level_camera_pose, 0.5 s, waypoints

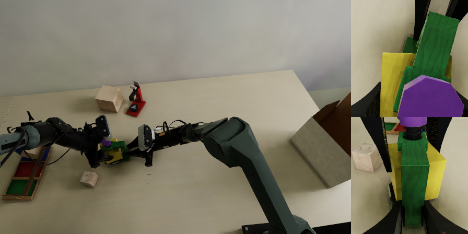R -174 687 324, -93 34 -12, -13 0 99, 22. L -246 664 314, 39 90 17, 38 1 -92, 59. Camera 723, 0 82 57, 100 0 0
R457672331407534488487500599022 L438666329539590517538501408059

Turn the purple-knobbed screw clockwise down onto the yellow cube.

R456672331407534487487500599008 L438665328539590517538501408078
